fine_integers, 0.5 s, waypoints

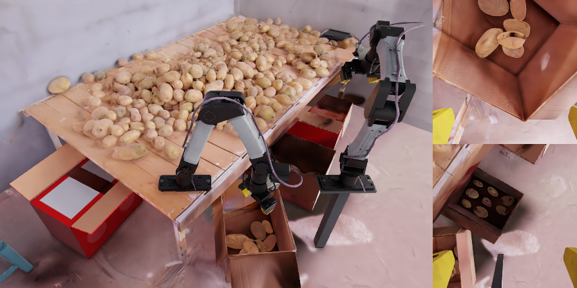R 269 -360 750, 44 -2 -90, -1 -100 2, 94. L -42 38 394, 0 0 -100, -78 -63 0, 94. Camera -747 198 1325, 75 -1 -66, -1 -100 0
26898,-35979,75008,30398,-60,7118,9440,-4200,3805,39408,28327,-13505,64,9370

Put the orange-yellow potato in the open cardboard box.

26890,-35980,75004,30401,-63,7114,9440,-4252,3972,39061,28401,-13539,-41,9438
